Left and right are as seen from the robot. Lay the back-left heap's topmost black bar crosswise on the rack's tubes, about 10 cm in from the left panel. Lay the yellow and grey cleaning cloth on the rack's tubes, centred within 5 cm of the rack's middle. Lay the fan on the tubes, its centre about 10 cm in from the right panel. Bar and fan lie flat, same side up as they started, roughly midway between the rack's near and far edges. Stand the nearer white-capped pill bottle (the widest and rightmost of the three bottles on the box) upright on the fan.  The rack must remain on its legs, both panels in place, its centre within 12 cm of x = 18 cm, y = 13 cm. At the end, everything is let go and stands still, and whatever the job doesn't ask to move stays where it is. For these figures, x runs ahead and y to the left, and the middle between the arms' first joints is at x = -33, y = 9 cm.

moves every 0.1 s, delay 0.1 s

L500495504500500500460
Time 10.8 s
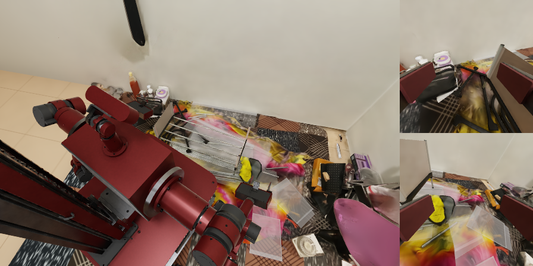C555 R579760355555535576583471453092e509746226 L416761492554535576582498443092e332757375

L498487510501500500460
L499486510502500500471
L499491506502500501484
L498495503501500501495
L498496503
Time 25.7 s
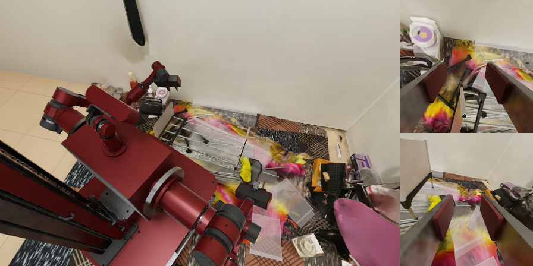C555 R579760355555535576583471453036e509746226 L443757528518591537598485488056e384730452

L421535562506492505500e483510495
L422535549505493506500e485509494
L428532536503494507500e488507495
L438527525502496506500e491505496
L454520516502497505500e493504496
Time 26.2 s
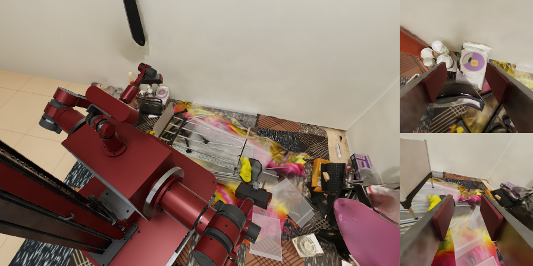C555 R579760355555535576583471453036e509746226 L405774553504589545600497498056e377734450

L473513508501498503500e496503498
L490505502e498501500
L498501500
hold
hold
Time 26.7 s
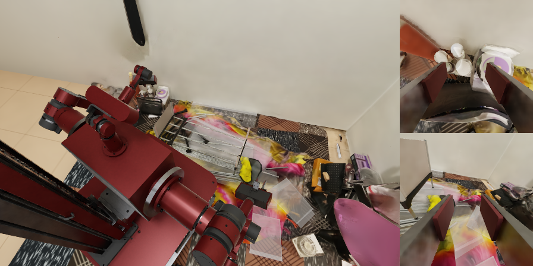C555 R579760355555535576583471453036e510746227 L398777555501589546600499500056e375736449

hold
R502504501498500500500e502502503
R507516504494499501500e507506510
R513529509490498503500e513511520
R515539513486496505500e519515529
R514544517483493506500e525517537
R511544521482490507500e529516543
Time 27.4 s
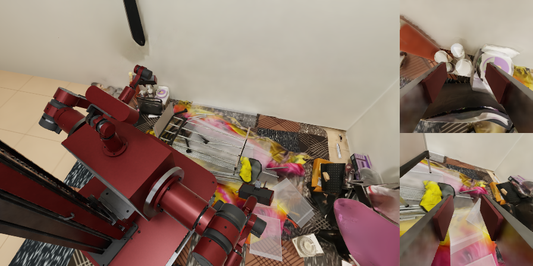C555 R584777359548554569588466466036e518751238 L398777555501589546600499500056e375736449

R505539524482487508500e531514547
R499531527484484509500e532511548
R494521527487482509500e531507546
R490511525490481509500e528503542
R489504521493483508500e524500536
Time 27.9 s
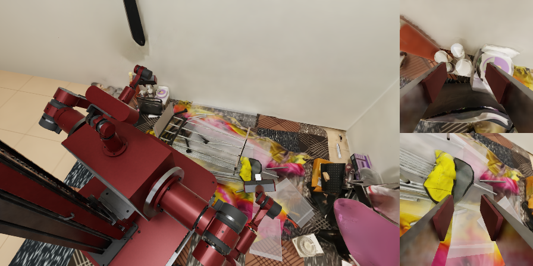C555 R583792371521577561596474500036e531756258 L398777555501589546600499500056e375736449

R491499516496486506500e518499527
R494498510498491503500e511499516
R498499504499497501500e504499506
hold
hold
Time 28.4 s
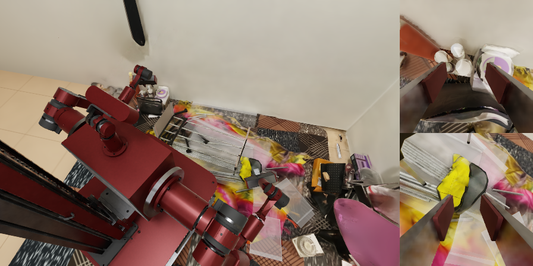C555 R580792377505581558596481518036e539756270 L398777555501589546600499500056e375736449

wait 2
R499503502499499500500e501500503
R497511508497497502500e506499513
R494519516493493504500e512498526
R492525521490490505500e518495538
R491526524488488505500e522492545
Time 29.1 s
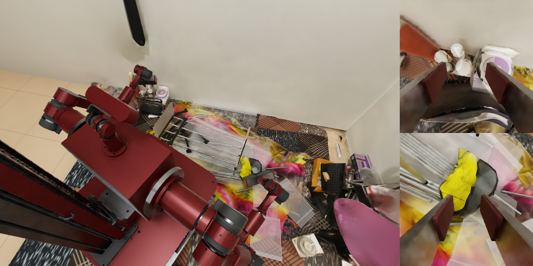C555 R578799381497585552595487527036e542755277 L398777555501589546600499500056e375736449

R490524522486486506500e524487550
R492518519486485506500e525483551
R495512515486486505500e524480549
R498507510486487504500e522478545
R501502506488489503500e518479538
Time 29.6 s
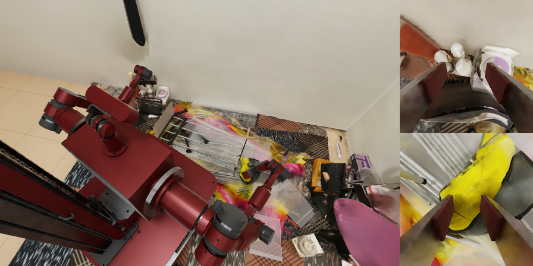C555 R573810389478594524585507551036e553747301 L398777555501589546600499500056e375736449

R503498504491493502500e513483528
R502498502495496501500e508489516
R501498501e503496506
hold
hold
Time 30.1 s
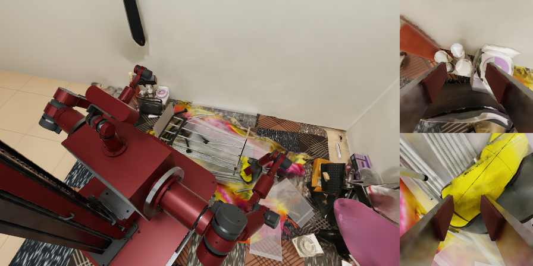C555 R574809391474596512580515558036e559741312 L398777555501589546600499500056e375736449

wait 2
R500502500
R500504500
R500504500
R501503500
R500503500
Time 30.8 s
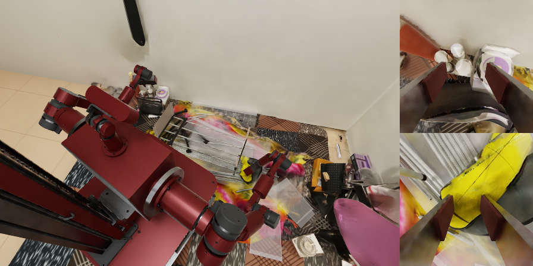C555 R574811391474596512580515558036e558741313 L398777555501589546600499500056e375736449

R500503500
R501503501
R500503500
R500503500
R500503500
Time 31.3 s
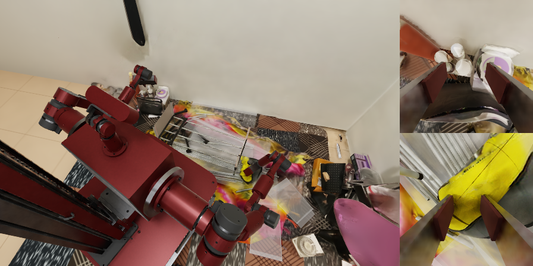C555 R575812391474596512580515558036e558741313 L398777555501589546600499500056e375736449

R500503500
R501503500
R501503500
R500502501
R500501501500500500464
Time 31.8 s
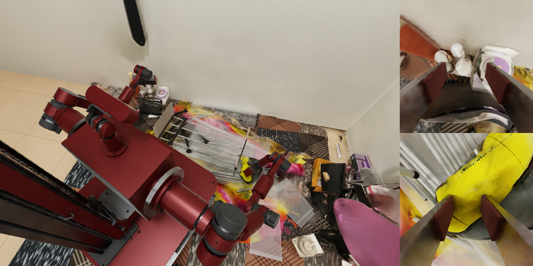C555 R575814391473596512580515558036e558741313 L398777555501589546600499500056e375736449

R500501500500500500464
R500500500500500500487
R500500500500500500492
R500500500500500500492
R500500500500500500492
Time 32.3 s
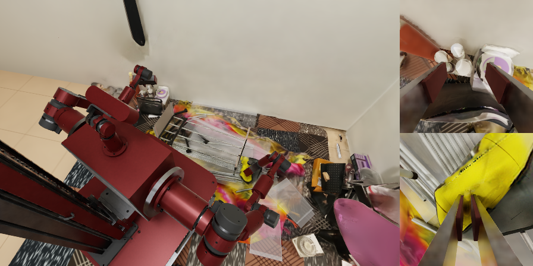C555 R575814391474596512580515558009e559740313 L398777555501589546600499500056e375736449

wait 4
R502493504501502501492e502498501
R507472515504507504492e508494502
R513445528508514507492e515489504
R519418537512518510492e521484505
R522397537515519512492e525480505
R522382531516519514492e527476505
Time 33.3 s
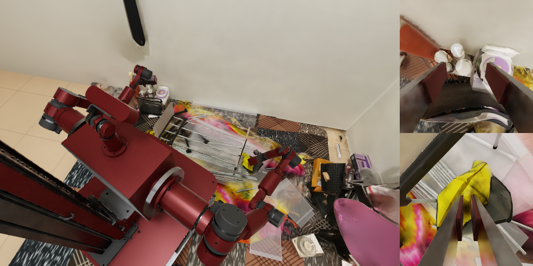C555 R581782405465587534590521539009e566734315 L398777555501589546600499500056e375736449

R520375520515517515492e527474505
R516376509515513514492e526473504
R511386498514510512492e524475502
R507405490511507510492e520478501
R504429488508504507492e515482501
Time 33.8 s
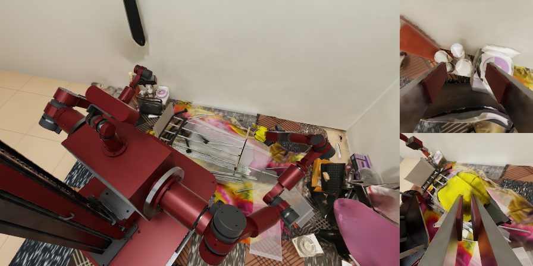C555 R588721409457565563590536524009e578723317 L398777555501589546600499500056e375736449

R502458491505502504492e509489500
R501484496e503496500
R500497499
hold
hold
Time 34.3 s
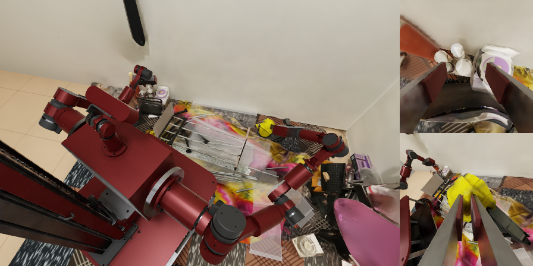C555 R588710407456561566589538524009e581719317 L398777555501589546600499500056e375736449

hold
hold
hold
R498500502499500501492e499500502
R491501506497502503492e496501506
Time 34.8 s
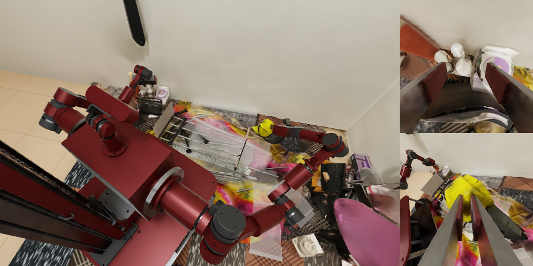C555 R588710407456561566589538524009e580719318 L398777555501589546600499500056e375736449

R481502512494505506492e490503511
R472503517492507508492e486504516
R465504520491508509492e482505519
R461503521490509510492e480505521
R459502521490509510492e478504522
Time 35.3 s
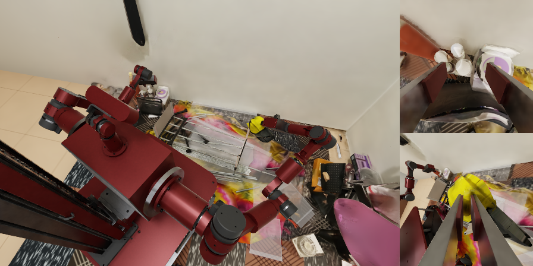C555 R575711414455563563584553506009e575720324 L398777555501589546600499500056e375736449

R459501520490509510492e478503521
R462500518491509509492e479503519
R467499514493508507492e482502516
R474498510495506506492e485502511
R485499506497503504492e491501507
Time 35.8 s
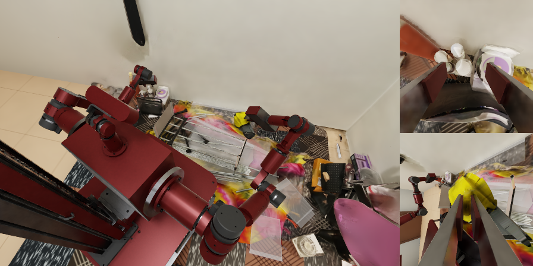C555 R557711423455566560573566483009e565722334 L398777555501589546600499500056e375736449

R494500503e497500503
hold
hold
hold
hold
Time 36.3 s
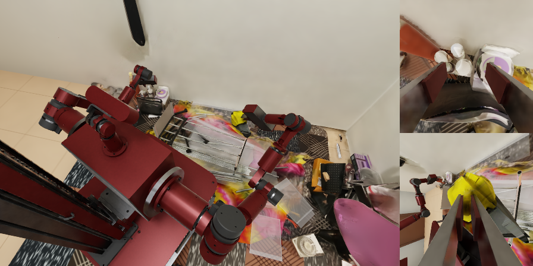C555 R554712424454566559572567481009e563722335 L398777555501589546600499500056e375736449

hold
R497503502499501500492e499501500
R490512506494503501492e496501503
R479524512489505502492e491501507
R470535516485507502492e487501510
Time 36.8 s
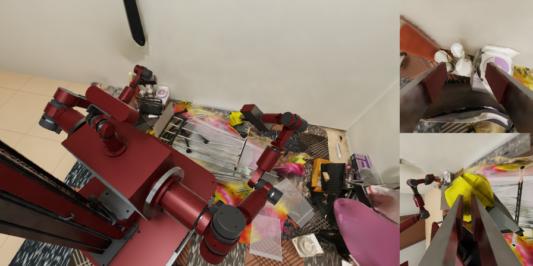C555 R549717426456571555569566471009e560722337 L398777555501589546600499500056e375736449

R465543517482510501492e484501512
R464547516480512500492e483500513
R464549513481512498492e482500513
R468547510483513496492e483500512
R472543507485513494492e484500511
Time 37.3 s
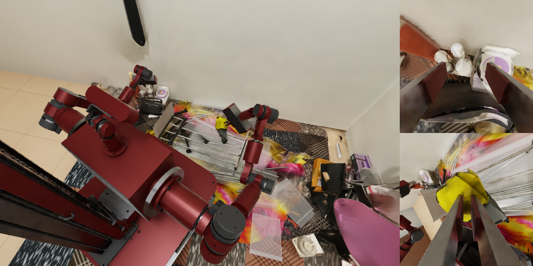C555 R531742434468587537559549435009e553722343 L398777555501589546600499500056e375736449

R479536505489511494492e486499509
R485526503492508495492e489500507
R492516501495505497492e494499504
R497506501e498500501
hold
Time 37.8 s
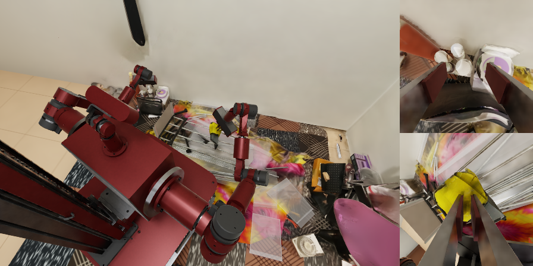C555 R524754435479594528552535422009e548722346 L398777555501589546600499500056e375736449

hold
hold
hold
hold
R488508506e493500503
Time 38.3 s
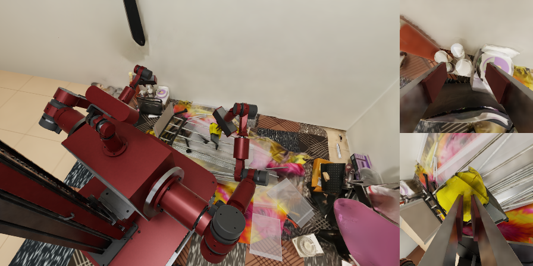C555 R524754435479594528552535422009e544722347 L398777555501589546600499500056e375736449

R460530519498500497492e476500512
R433552528497499493492e457497521
R423560529499499490492e448496522
R434553523501499489492e451495517
R458533514502499492492e466496511
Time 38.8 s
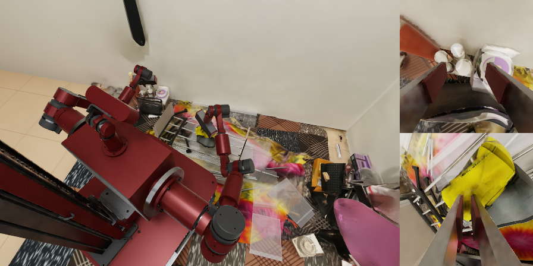C555 R498775446489596526556528422009e531721353 L398777555501589546600499500056e375736449

R483512505501499497492e487499504
R497502501
hold
hold
hold
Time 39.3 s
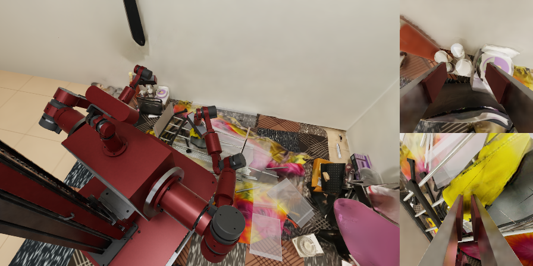C555 R490781448494596528558526423009e523720356 L398777555501589546600499500056e375736449

hold
R500501500500500500540
R500502500500500500540
R500502500500500500540
R500500500500500500540
R500500500500500500530
